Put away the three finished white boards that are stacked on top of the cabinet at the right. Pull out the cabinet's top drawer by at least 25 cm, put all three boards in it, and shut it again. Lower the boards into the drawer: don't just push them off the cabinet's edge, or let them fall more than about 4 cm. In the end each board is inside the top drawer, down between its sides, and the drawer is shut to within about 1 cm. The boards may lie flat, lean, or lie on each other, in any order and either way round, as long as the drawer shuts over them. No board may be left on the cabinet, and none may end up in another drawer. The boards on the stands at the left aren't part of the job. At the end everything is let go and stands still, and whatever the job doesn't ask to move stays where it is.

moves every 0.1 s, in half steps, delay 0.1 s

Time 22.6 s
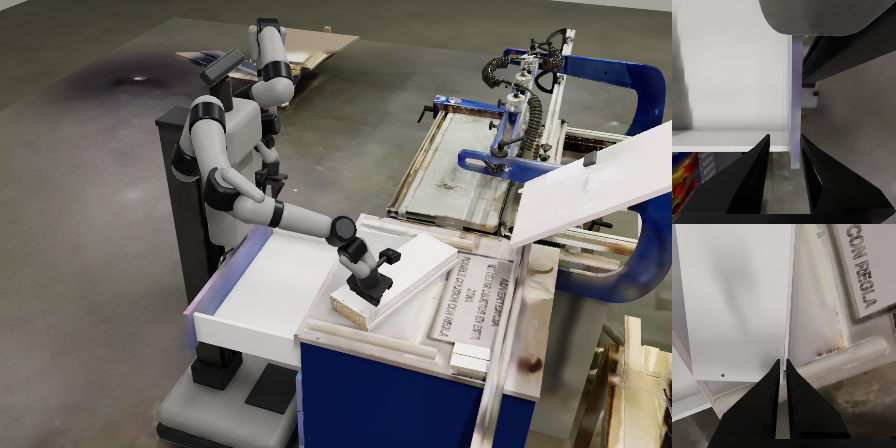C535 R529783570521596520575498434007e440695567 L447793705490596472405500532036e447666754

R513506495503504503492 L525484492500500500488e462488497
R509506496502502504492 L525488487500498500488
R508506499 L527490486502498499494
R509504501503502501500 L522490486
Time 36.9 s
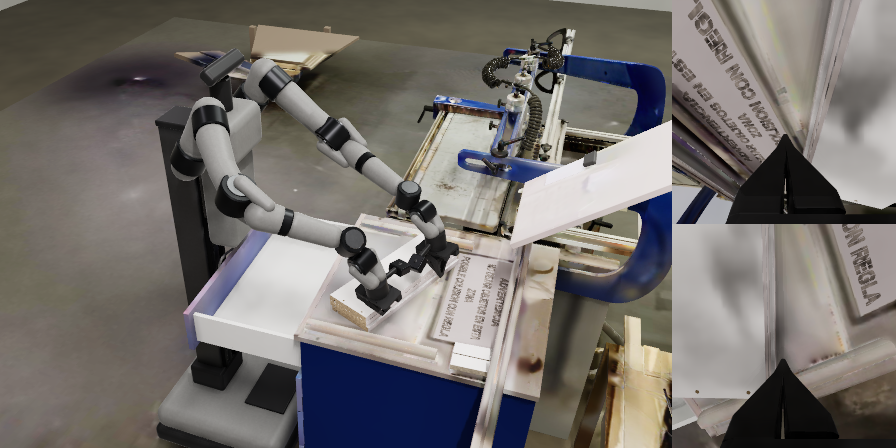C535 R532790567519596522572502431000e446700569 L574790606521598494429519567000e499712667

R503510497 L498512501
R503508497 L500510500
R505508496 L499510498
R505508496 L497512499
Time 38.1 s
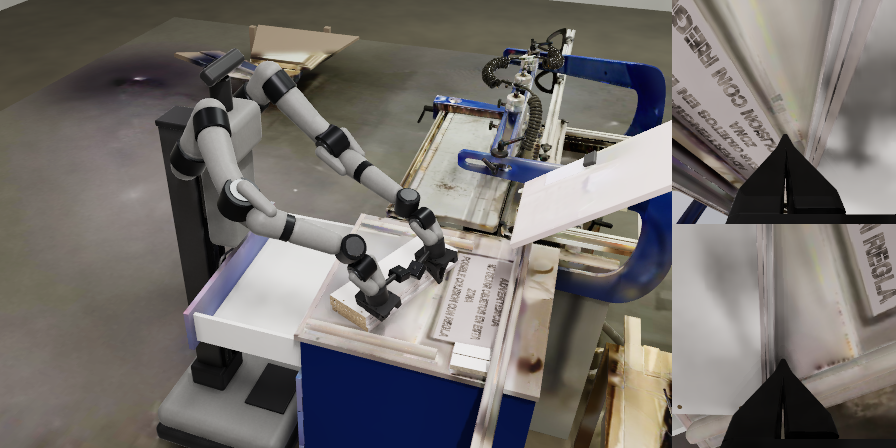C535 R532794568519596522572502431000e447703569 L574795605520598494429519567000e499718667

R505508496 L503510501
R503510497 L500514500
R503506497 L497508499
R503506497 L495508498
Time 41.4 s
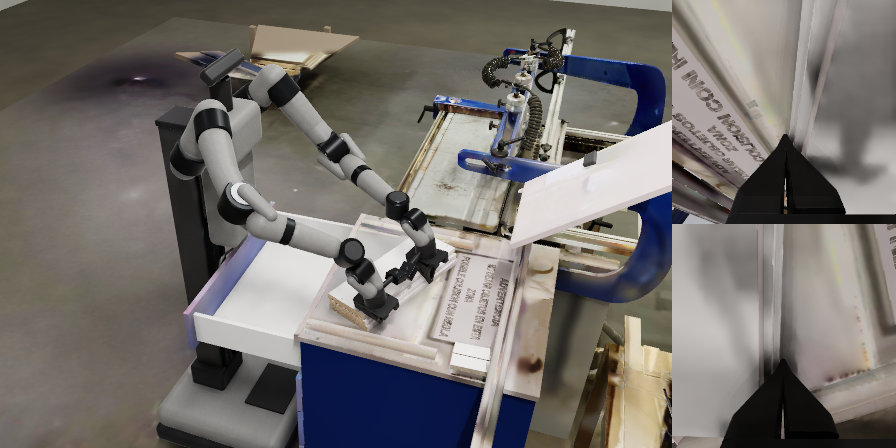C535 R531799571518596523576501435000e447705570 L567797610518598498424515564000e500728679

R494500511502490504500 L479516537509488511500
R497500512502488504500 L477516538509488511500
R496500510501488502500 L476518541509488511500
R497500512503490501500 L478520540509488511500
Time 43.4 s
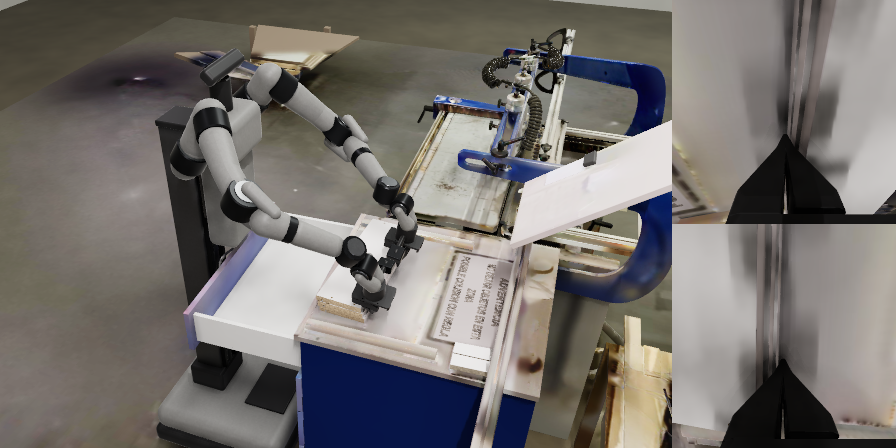C535 R526799581500595531593512464000e448704571 L546798631485599499407487535000e503724701

R482500510502494504500 L470510521493492505500
R477500508 L467512520492494506500
R473502507499498503500 L465512519492494508500
R473502503500500504500 L465514519492494508500e494500533
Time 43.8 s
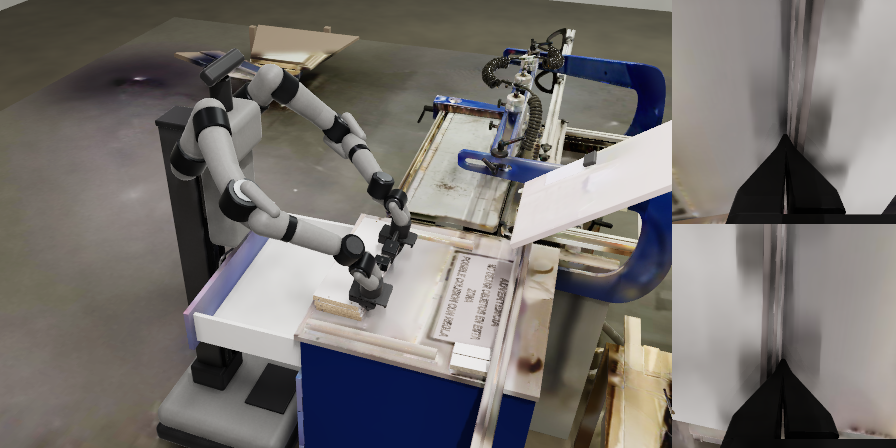C535 R522799584496595532594514469000e447703570 L540798633484598491406488533000e502725708

R470504502 L464514517492496508500e494500533
R468502503 L461514521495498509500
R466502501 L459516522495498509500
R468502501 L460516519495496509500
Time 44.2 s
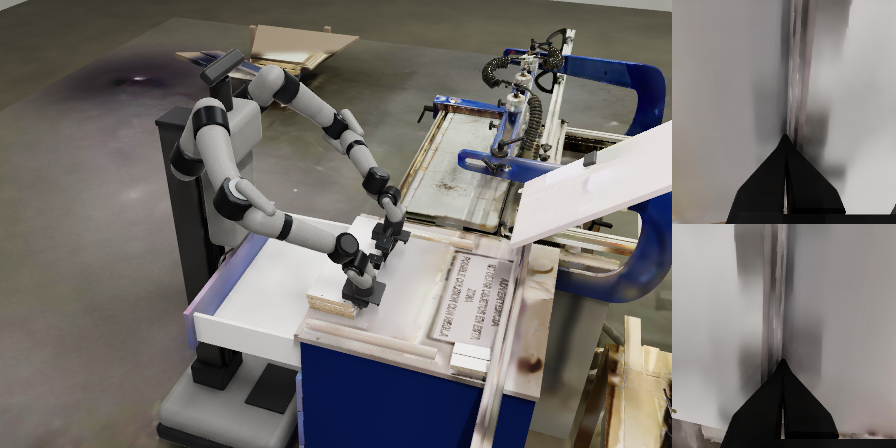C535 R517799585496595532594515469000e444702569 L536797634482597485406488533000e501726714

R468502501 L460516519495496509500
R468500501 L458516520493496509500
R466500501 L457516521493496509500
R478500499 L469518520499496507500
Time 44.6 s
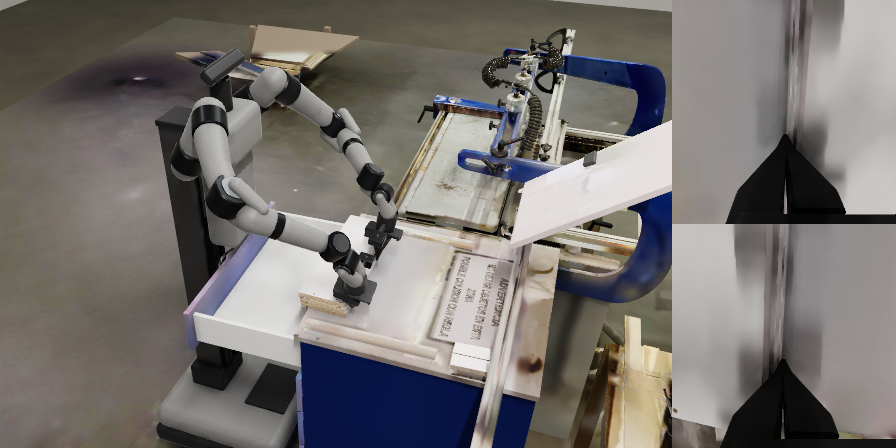C535 R512799586496595532594515469000e441700567 L530796635481596478406489533000e499728719

R481500497 L471518519499496507500
R480496498 L470516517497498508500
R483478496 L473500518499498509500
R495462493 L484482513503498507500
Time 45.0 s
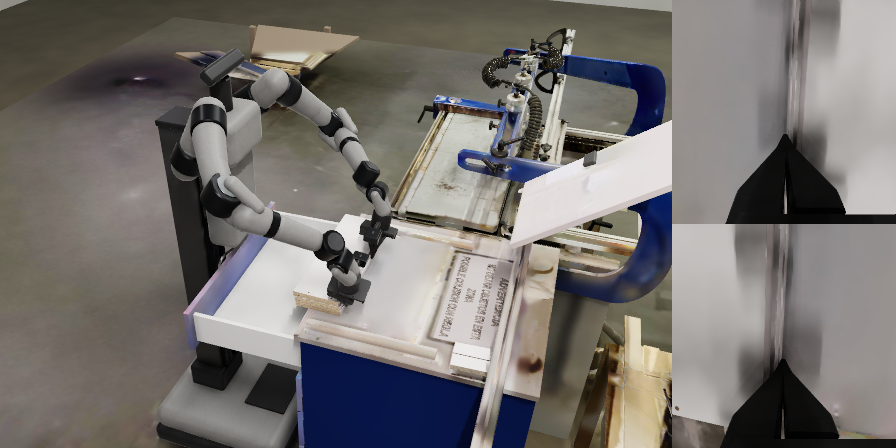C535 R508798587495595532594515469000e438697566 L527797636479595476406487533000e498727723

R505426491 L497444508
R504402494 L503414501
R501426497499500494514 L504432509
R494464501499502492512e471482493 L508466523498498496500
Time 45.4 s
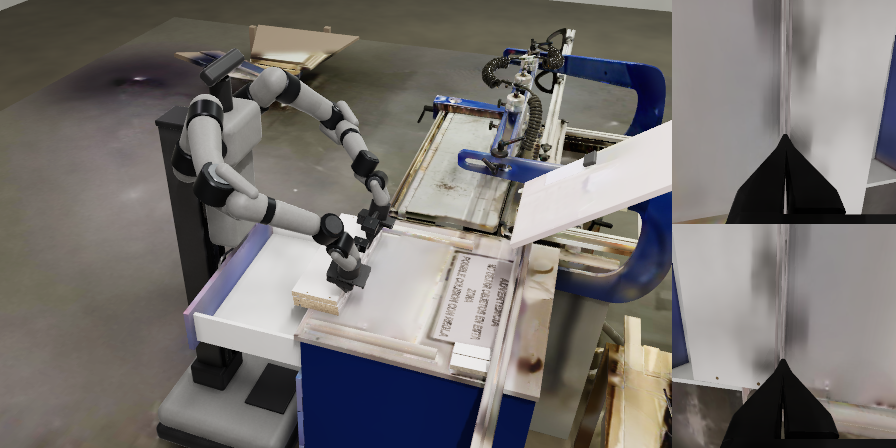C535 R510782587497595531594513470002e434690566 L526783636477594476407486533000e499723725

R486490508499502494510 L500490537
R486494508499502492500 L498490536500498500500
R491488504498502490500 L504484529
R491486504498502490500 L503484527498498496500
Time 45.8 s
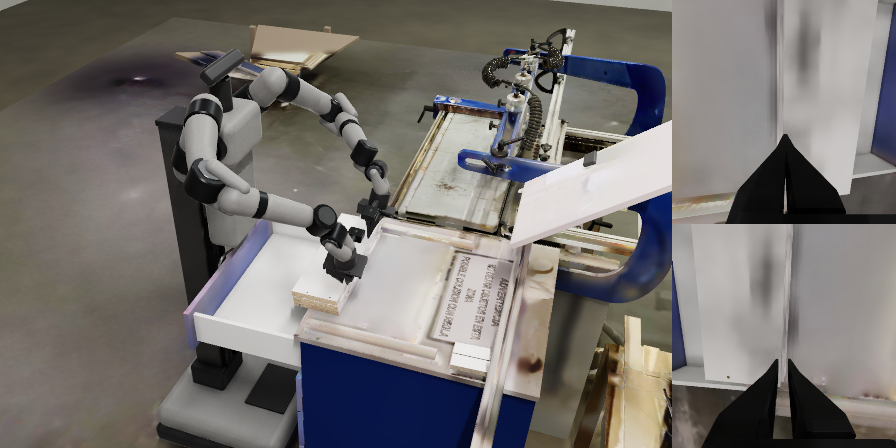C535 R507780590502595532595508470011e430687565 L525781642477594476407486533000e498719730

R492490501499502492500 L500492522
R491494504499502492516 L502496525
R491496508499502492516 L502498530498498496500
R488496512501500491508 L501498534
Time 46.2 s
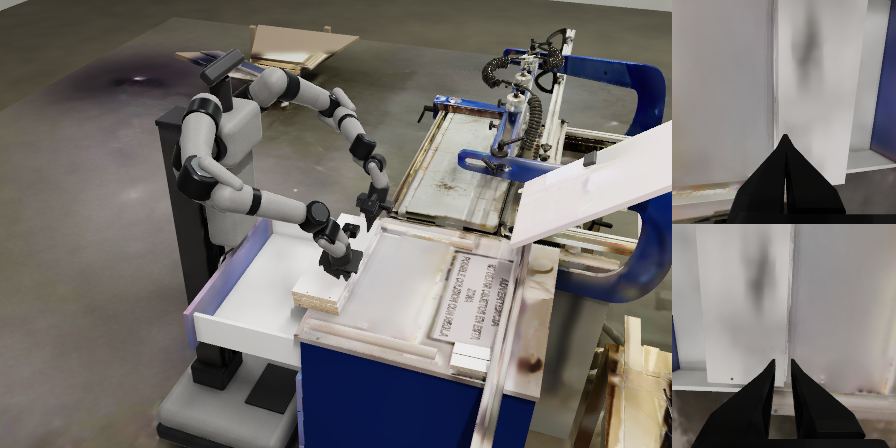C535 R506779593509595531595501470026e426685564 L525779647479594474406489533000e495717736

R491494510500500489500 L500500535498498496500
R490496507497502488500 L500502535
R489496511497500488500 L500502535498498496500
R489496511500500489500 L500500535
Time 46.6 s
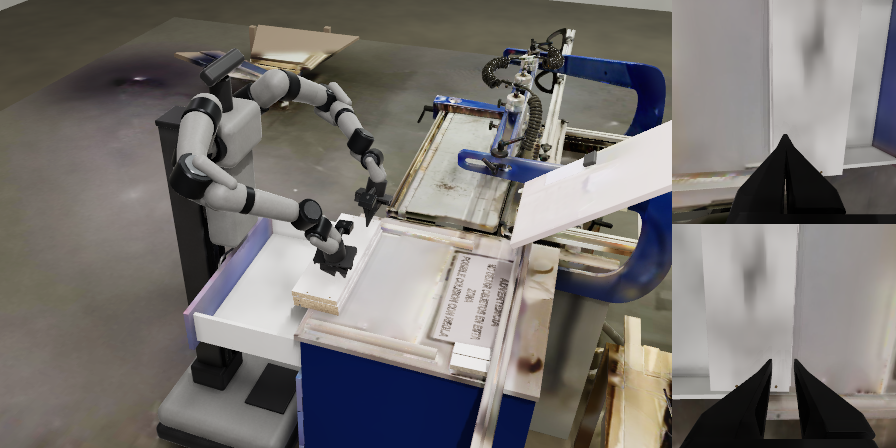C535 R504779595515594531595495470026e423684564 L525778653481594473406491533000e493715741

R494496502499502492500 L500500526
R493496505499500492516 L502500525499498498500
R491496508498500490516 L498498527e485466521
R489494511497500488509 L497500534498498496500e484456524
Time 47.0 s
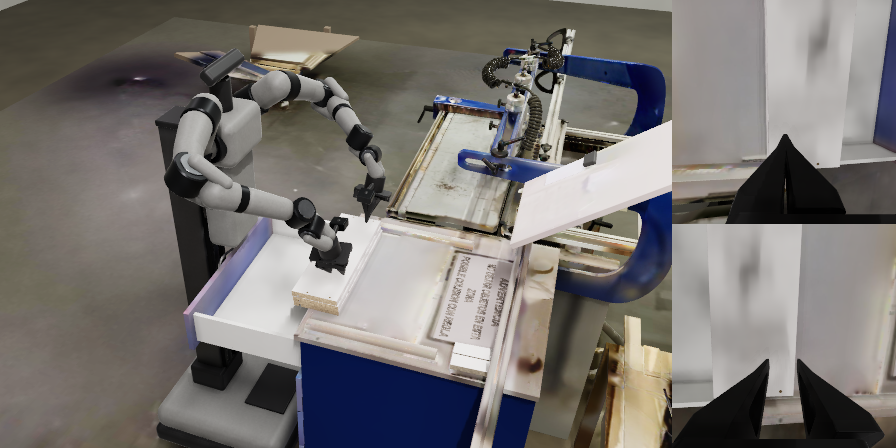C535 R502779598520593531595490469041e420684564 L524778657482594472406492533000e490712745

R491494508497500488500 L502498536
R492494508497500488500 L505496537500498496500
R491496508499500487500 L499496533498498496500
R489494511500500489500 L500498535
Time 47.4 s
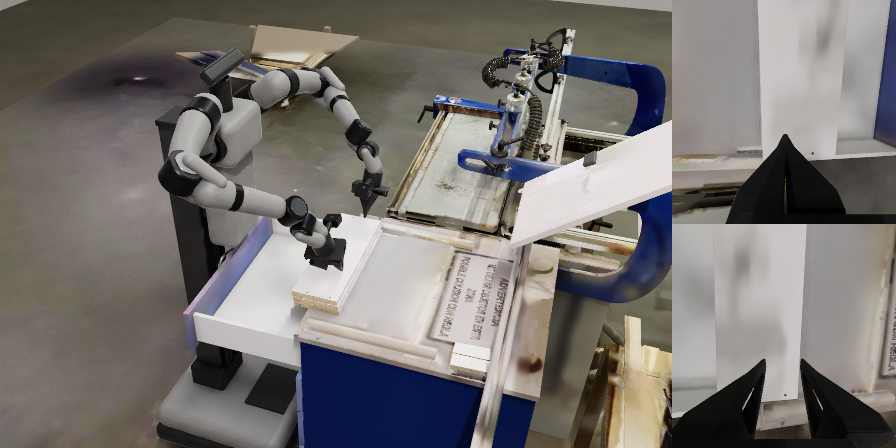C535 R501778601527591530594482470042e417683564 L523777663484594471406495533000e487705749

R492496508499500492500 L498502527499498498500
R494496507499500492516 L499500524e485460511
R494496507498500490516 L494498527498498496500e481452510
R491496510497500488508 L500494535499496494500
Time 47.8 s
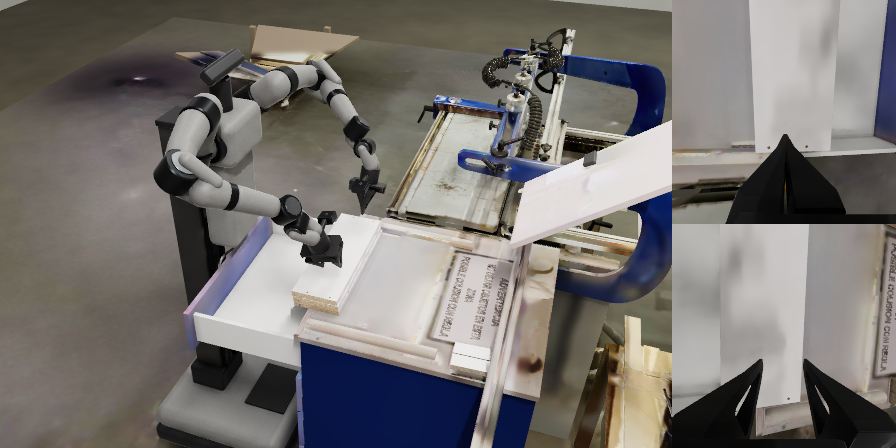C535 R499777603532590530593477470056e415682564 L520778668483594470406494534000e483699752

R490494513499500487500 L504492535499496492500
R489494511500500489500 L494496531
R491496508498500490500 L493498534499498498500
R491496510497500488500 L491500534499498498500
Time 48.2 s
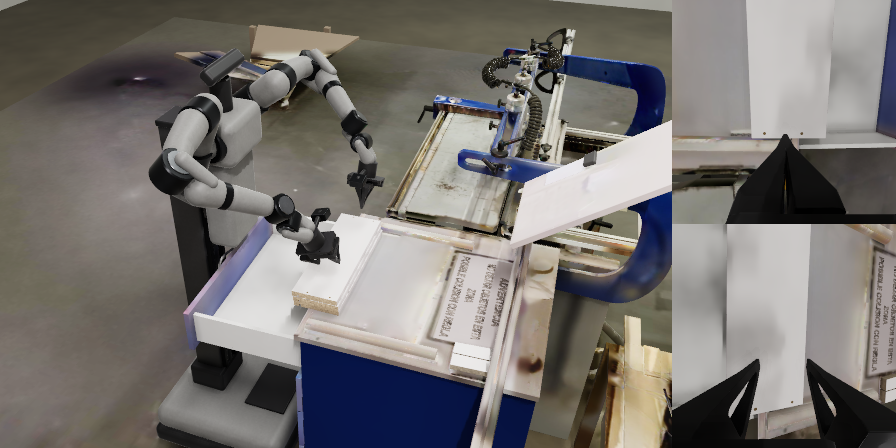C535 R497777606539587529591470470057e413682564 L521776674488594469406499533000e479692755

R493496509499500492500 L493500525
R493498505499500492516 L491502525e480468500
R492498506500500489516 L487500525499498498500e478464500
R488498512500500489509 L499492529499496494500
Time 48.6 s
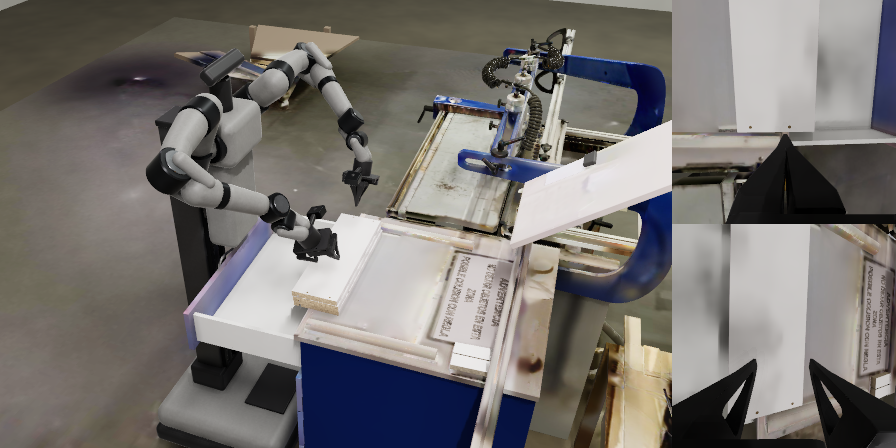C535 R496776608544585529589463471072e411682564 L516778679486594468406497534000e475687756

R489498511500500489500 L505488526499496492500
R489498511500500489500 L488496529
R489500511500500489500 L485498530
R490500513500500489500 L487498530
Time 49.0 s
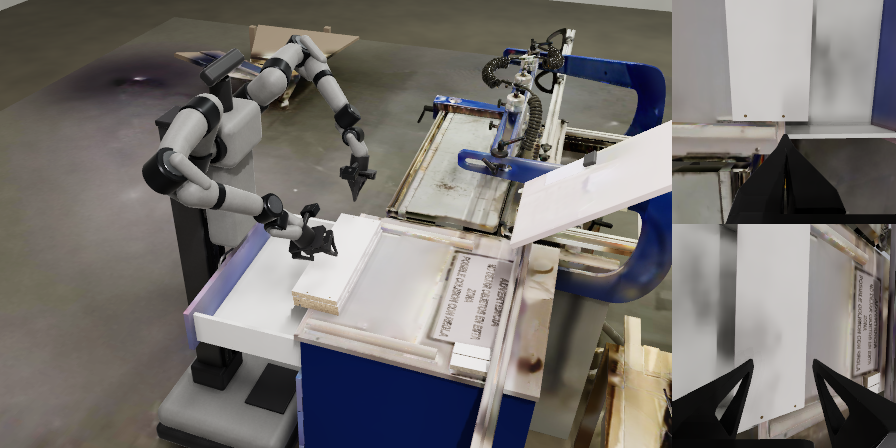C535 R494776611550581529586457472072e410682565 L515776684489594468406501533000e470682757

R493500509499500492500 L492500521
R491500510499500492510 L491498519
R489500511498500490510 L485498521498498496500
R486502513500500489506e504494505 L481500528
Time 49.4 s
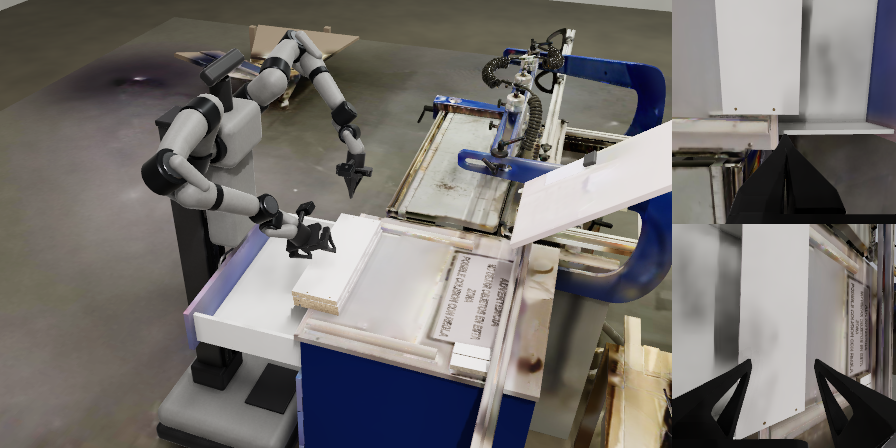C535 R493776614555578529583451473081e409682565 L512776687489594467406501533000e466678758

R489502509500500489500e506494504 L484500529
R497496512499498487500 L485498526
R500494515499498487500 L482498525
R490502517500498489500 L483498527
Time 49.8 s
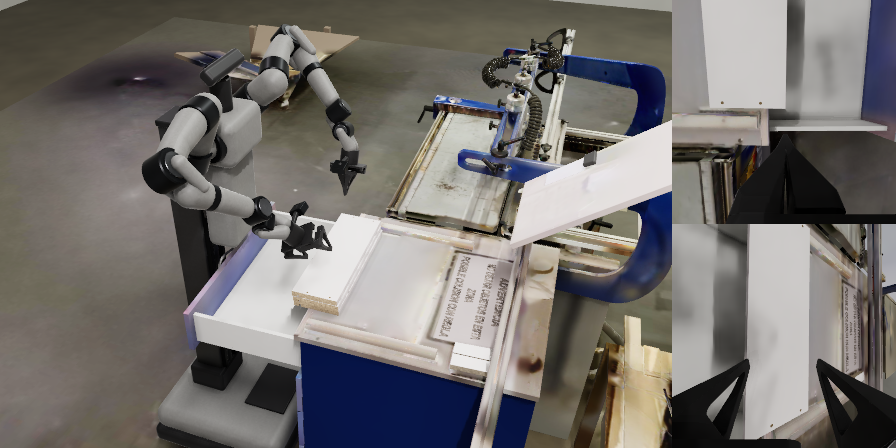C535 R490776615561574528579445473082e409682565 L508776691490594467406501533000e461674758

R491502515499498494500 L492498521e469492498
R489504515499498494500 L492498521500498496500e468494501
R490504517499496487500 L503490518501502491500
R484510520499496487500 L497486514499502492500
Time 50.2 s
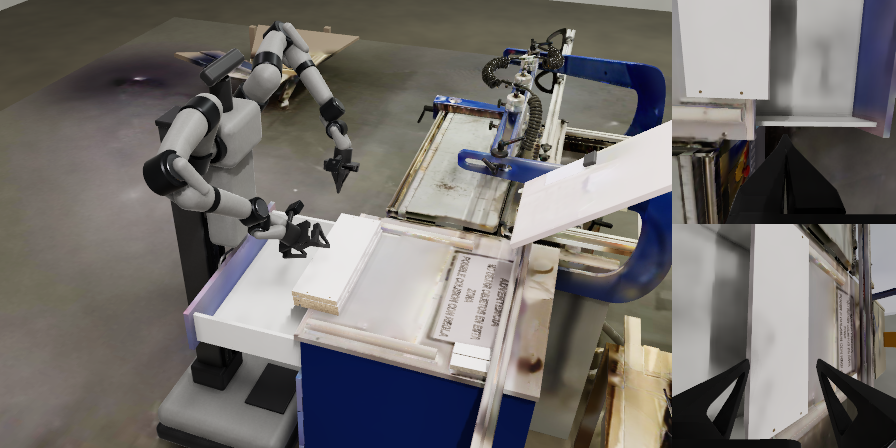C535 R488777619566569529575439475082e410684565 L504775696491594467406502533000e455672758

R486510519500498489500 L484496524
R486510519500498489500 L481498528
R486510519499496487500 L484498524500498496500
R488508514501498491500 L490498517
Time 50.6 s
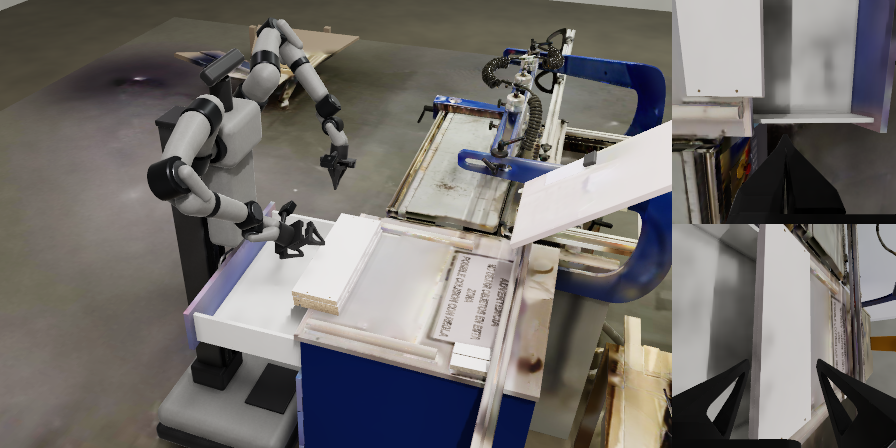C535 R485778623571563531571434476082e412689564 L499776700491594467406503533000e450669758

R489512511500498489507e492532492 L493498514
R488516514498498486508e489544489 L493498514e472502501
R482520514499500487505 L491498515e468502503
R483518516499498487500 L507492517501500493500
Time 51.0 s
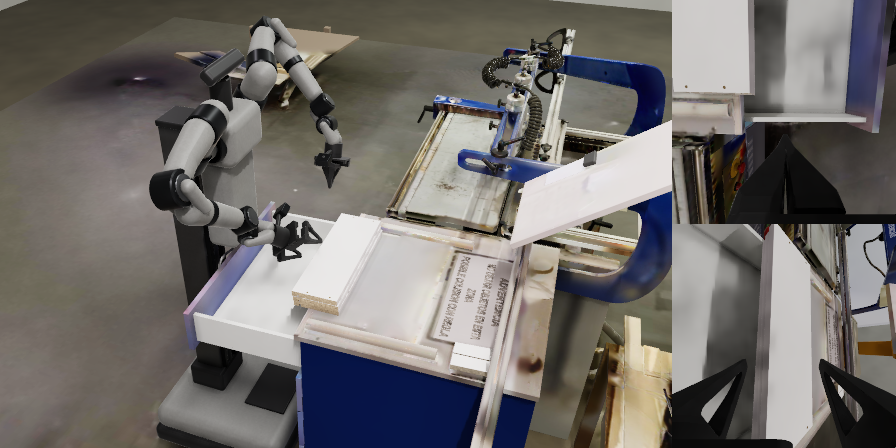C535 R483781626575558533566428478089e411695562 L496776703491594467405502531000e447669758

R487514510499498487500 L507490506499500494500
R485520506499502492500 L496500506
R491520504499502492500 L498502505
R496518506499502492500
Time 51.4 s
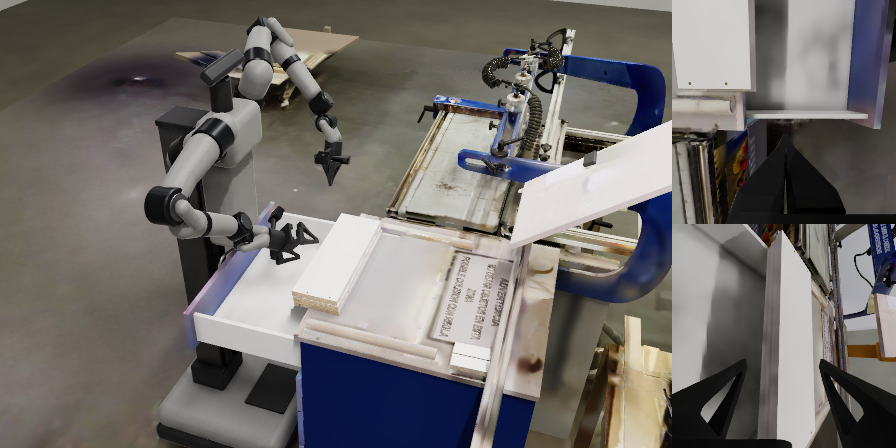C535 R483783629579551533559422480089e407704561 L497775703493594467406504532000e445669758

R493520505498502494500 L502500504
R494516507498502494500 L502500504
R498512505497502493500 L502500504
R498510505499500492500
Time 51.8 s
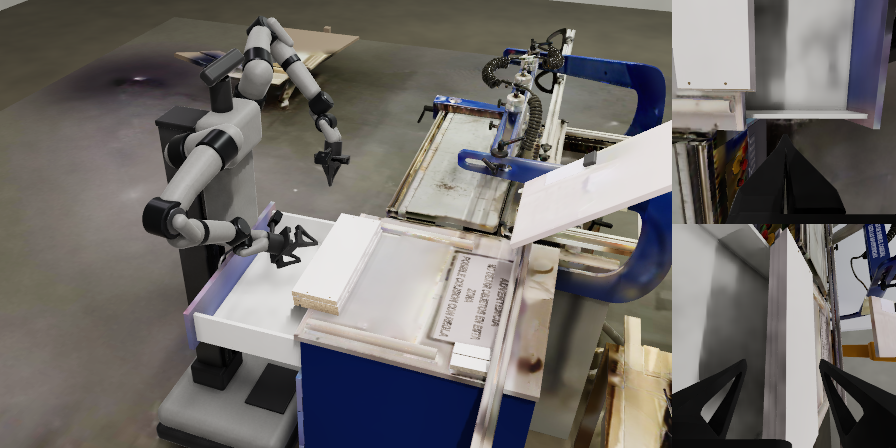C535 R483787630582548532555418481089e405712561 L497775703493594467405504532000e444669758

R497510503
R496510502498500496500
R498506501
R499506503498502494500 Le492508501
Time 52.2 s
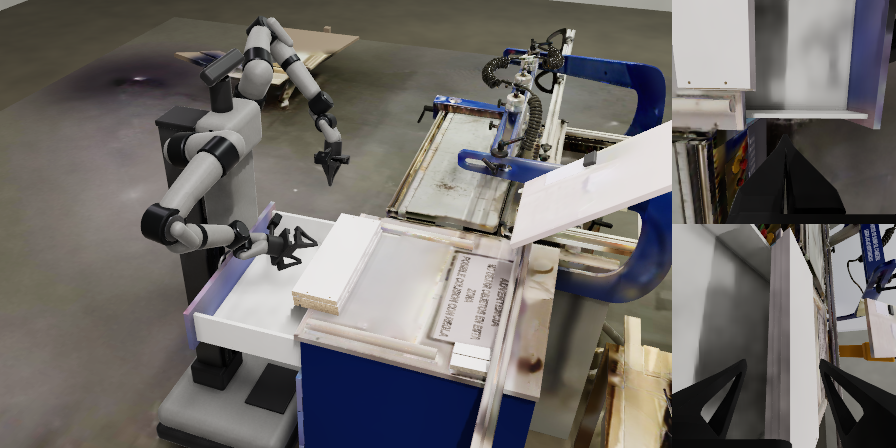C535 R482788631583546532553417481089e403716562 L497775703493594467405504532000e444669758

R503506501497502493500 Le492508501
R501508502 L511496500
R502506504500500496500 L505496496
R505506502499500492500 L489506500
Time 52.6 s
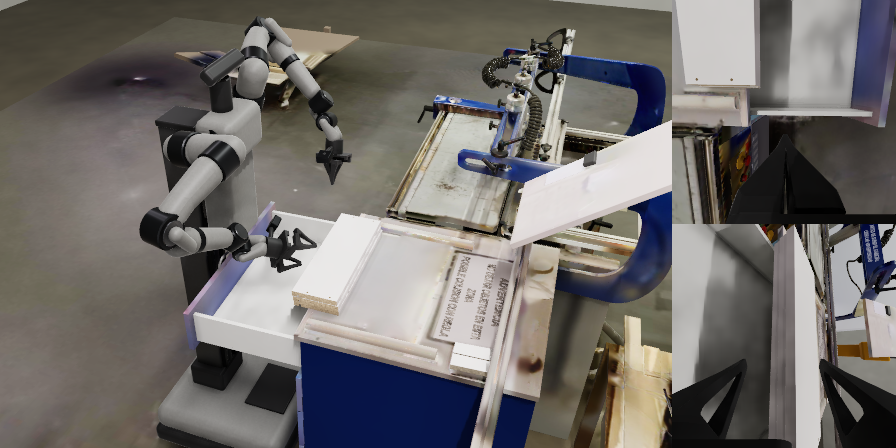C535 R483790631585543530550415482089e402720563 L498774704495594467405506531000e443669758

R502508504499500492500 L491504499
R497510508
R500506504500500496500
hold
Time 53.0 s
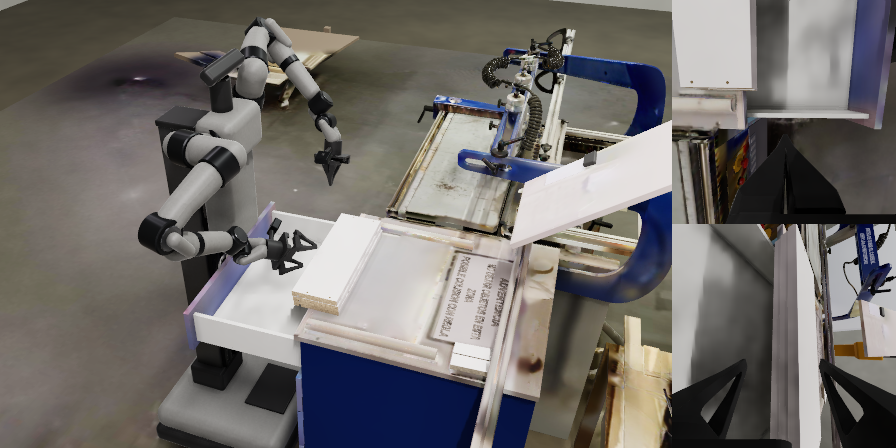C535 R484791631587540530546413483089e400723563 L497775703494594467405505532000e443669758

hold
hold
hold
hold
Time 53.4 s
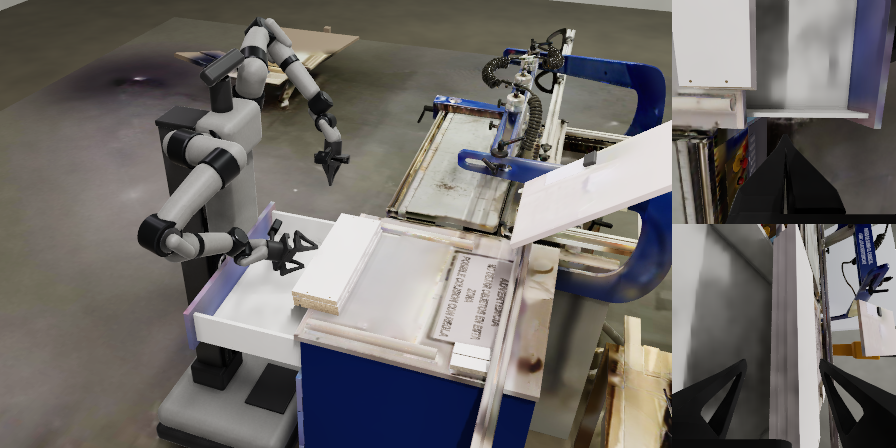C535 R484792631587539529545412483089e400725564 L497775704494594467405505532000e443669758

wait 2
R506502504498500494500
R511502506495500489500
R522502510493502479500
R527502512490502472500
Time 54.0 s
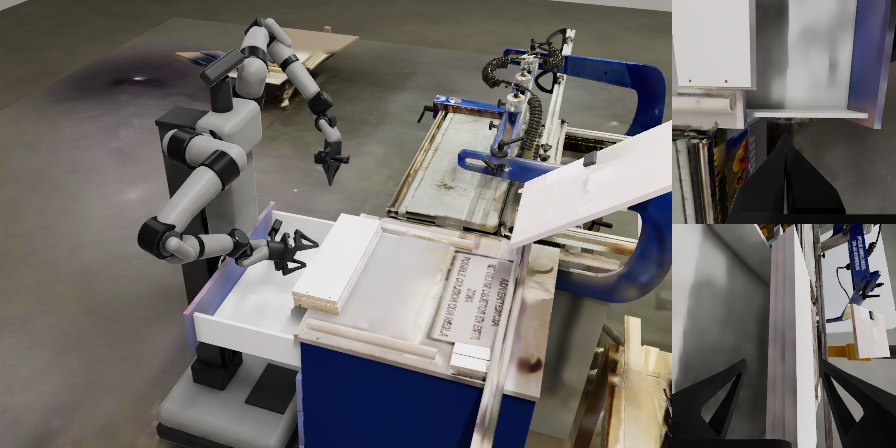C535 R487791632590532529537408487089e398730566 L497775704494594467405505532000e443669758

R524508516490502472500
R522510517493502473500
R521506515495500478500
R515504515498502486500
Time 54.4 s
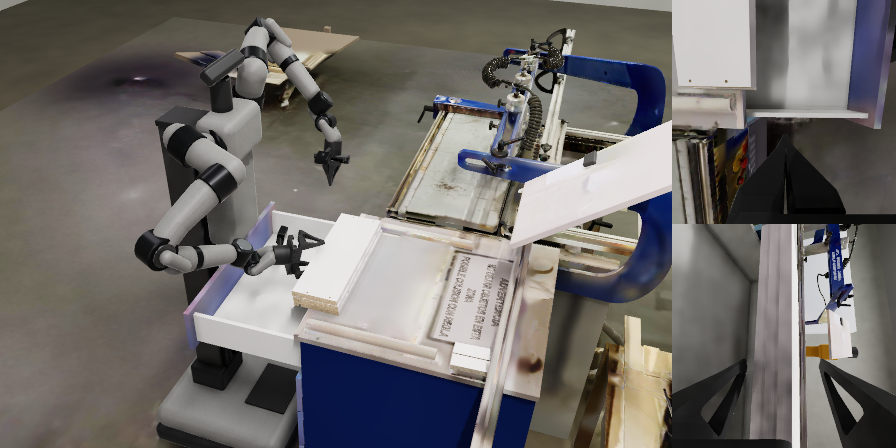C535 R493791634595515526517402494089e393743573 L497775704494594467405505532000e443669758

R517502508498502490500
R520502502499502492500
R518500501498502494500
R513500501
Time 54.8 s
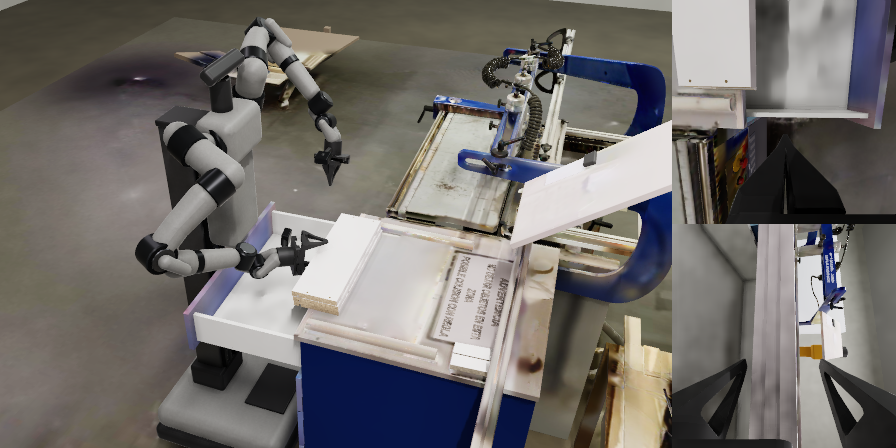C535 R496791635596509526510401495089e391749578 L497775704494594467405505532000e443669758

R511502500499502498500e485520521
R511504500498502496500e482522525
R508506503
R509502507501500497500
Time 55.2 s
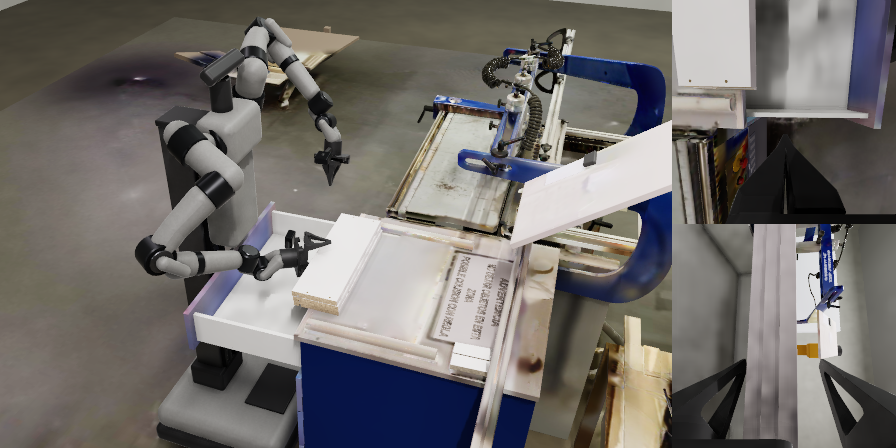C535 R498791635597506524507400496089e389752581 L497775704494594467405505531000e443669758

R509504501
R506502499500502500460e489512515
R504498500500502500460e488508512
R501502502501500502460
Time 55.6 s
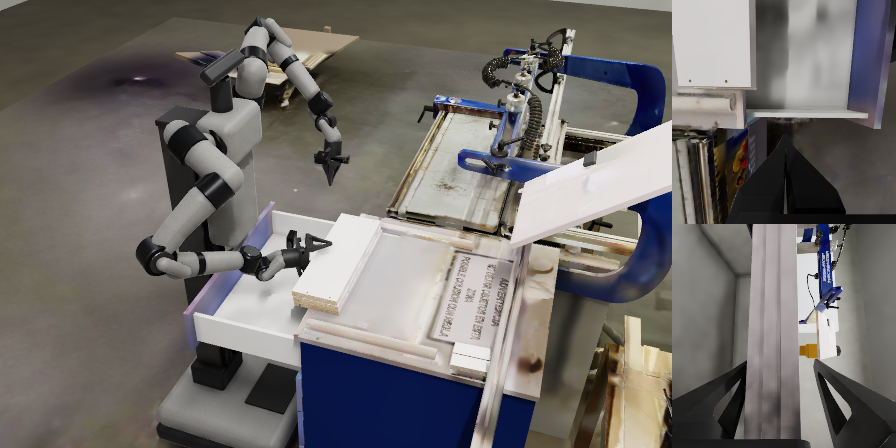C535 R499794634597508524508400497054e389753583 L497775704494594467405505532000e443669758

R502490504501500497460
R503488503501500497460
R503490503501500497460
R503492501502500499460
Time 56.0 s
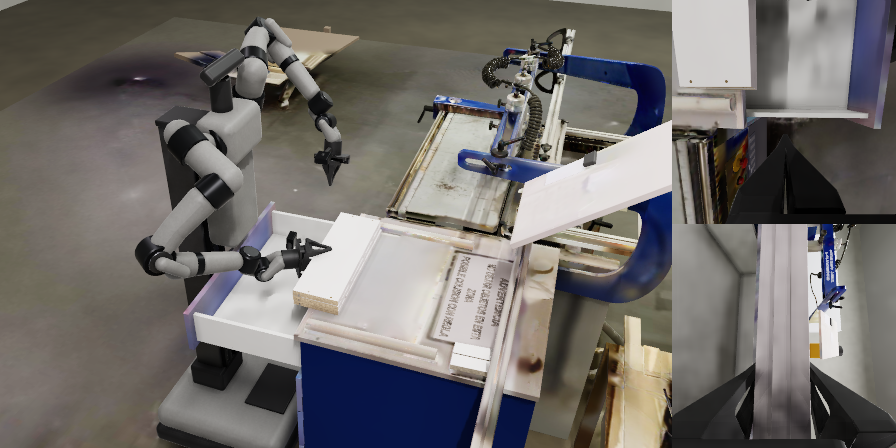C535 R499793635597507524508400497049e388754583 L497775704494594467405505531000e443669758

R503494501
R503494501
R503496501
R502496499
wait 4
R500486500501500502490
R498478501502498506490
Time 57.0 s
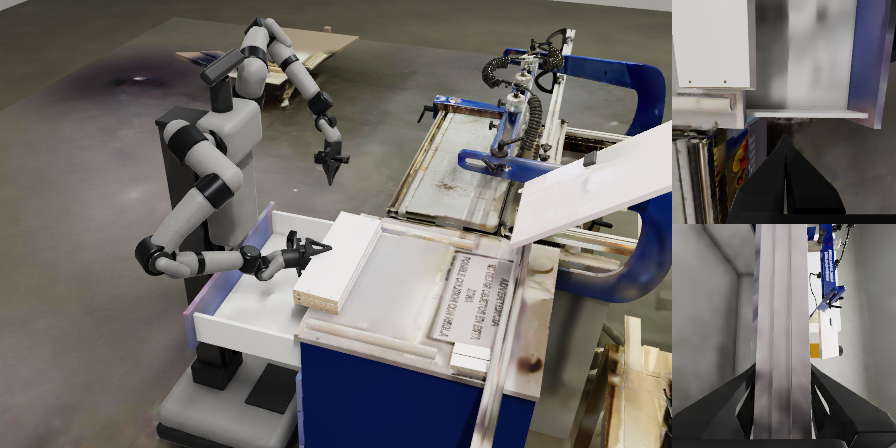C535 R499792635597508524509401496049e388753582 L497775704494594467405505531000e443669758

R496470502503498507490
R497468499501498508490
R496460500501498508490
R497454497503498507490
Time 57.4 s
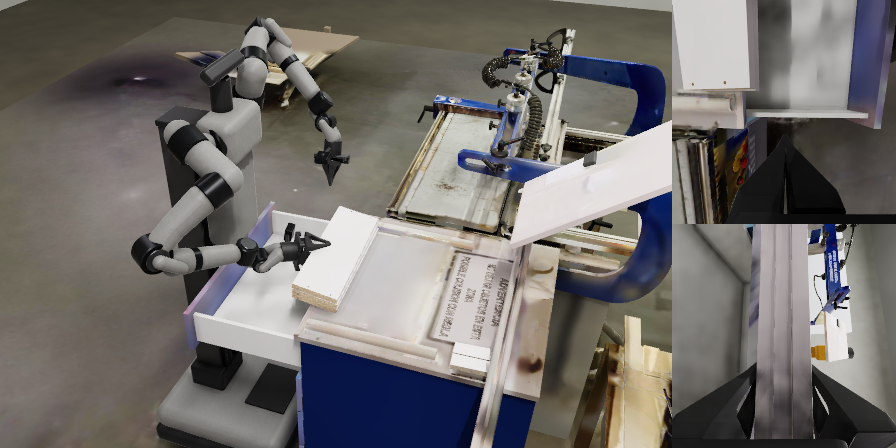C535 R496788637594519528522403492048e388747577 L497775704494594467405505531000e443669758

R497446497503500507490
R497436497503502507490
R501436497503502503490
R513434490498500496490
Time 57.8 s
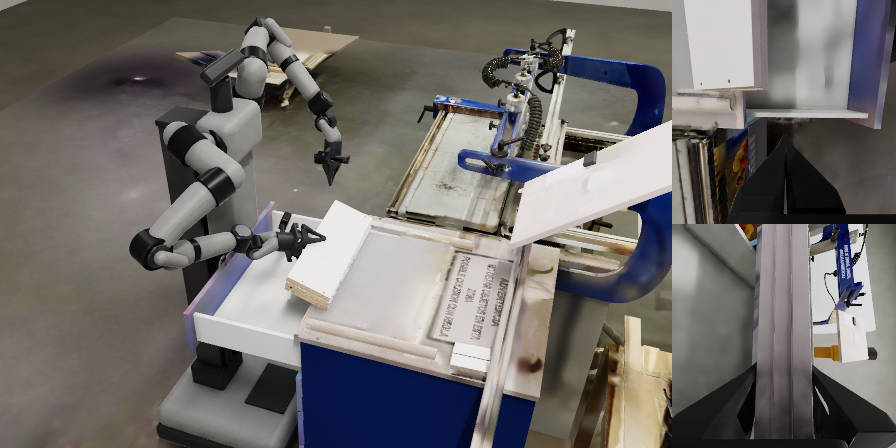C535 R491785639590532529537408488048e392738571 L497775704494594467405505531000e443669758

R524440485496502486490
R526448489497502482490
R522456495499502483490
R518460497500500485490
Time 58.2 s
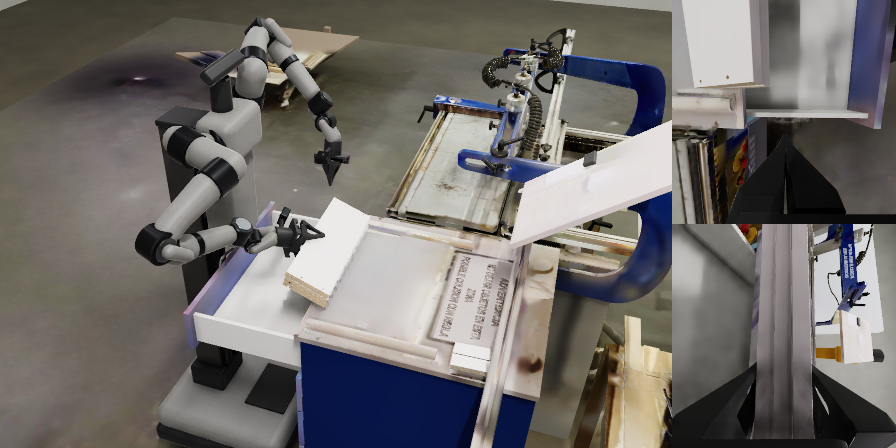C535 R492783637590533528537408489048e396734567 L497775704494594467405505531000e443669758

R519460498500500485490
R519460498500500485490
R517464499501500487490
R513470501502500490490
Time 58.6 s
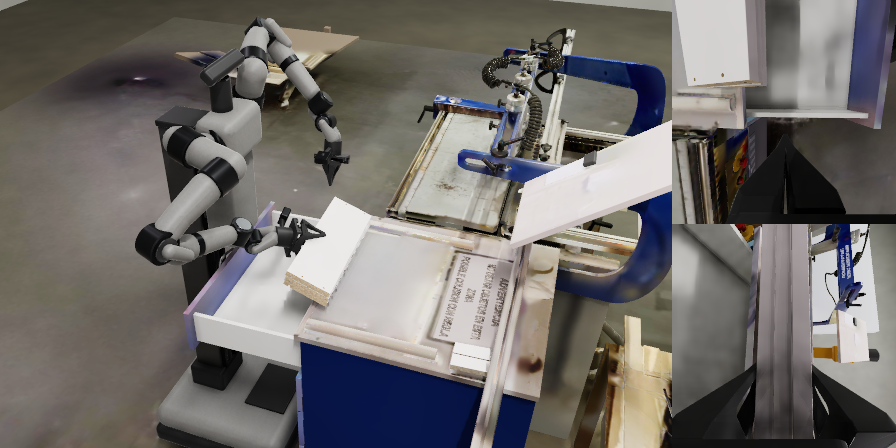C535 R493781636592529527533406490048e396733567 L497775704494594467405505531000e443669758

R509476505504500494490
R507478506504500494490
R507480506
R504482505
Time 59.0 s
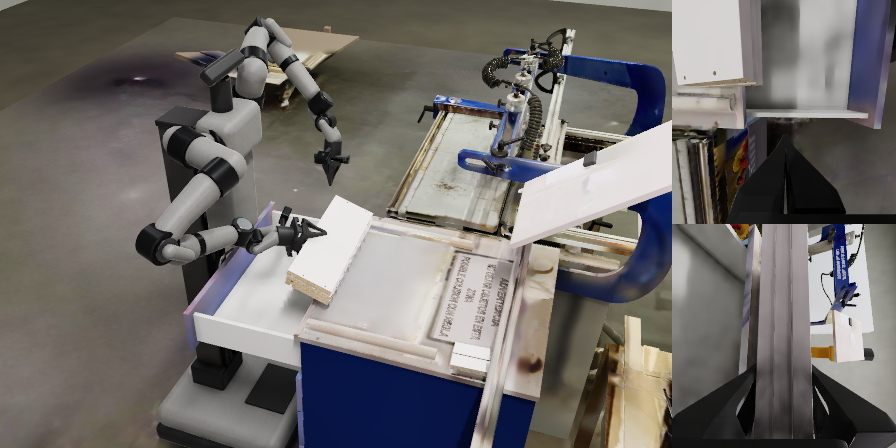C535 R494780637592528527531406490048e397733567 L497775704494594467405505531000e443669758

R503486503
R503486503
R503486503
R503488503
R503488503
R494482502504500505490
R486478502507500512490
R479472496508502518490
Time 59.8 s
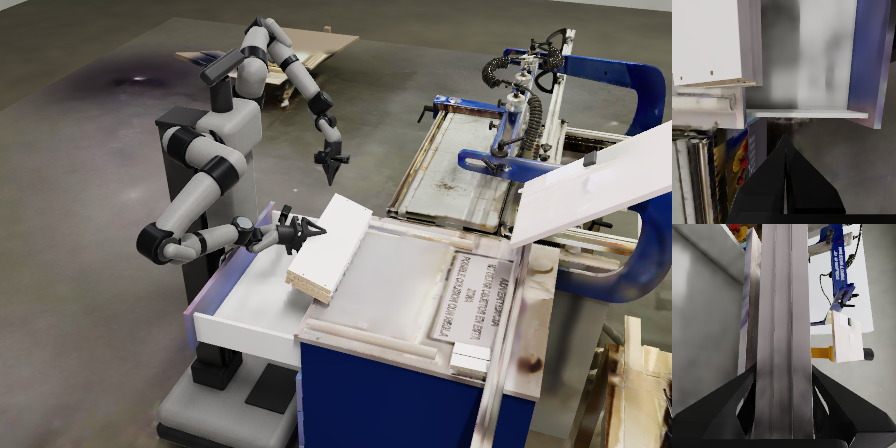C535 R491779638590531529536408487048e399729566 L497775704494594467405505531000e443669758

R481464491506502519490
R482460488505502517490
R483460490505502517490
R477468497508502518490
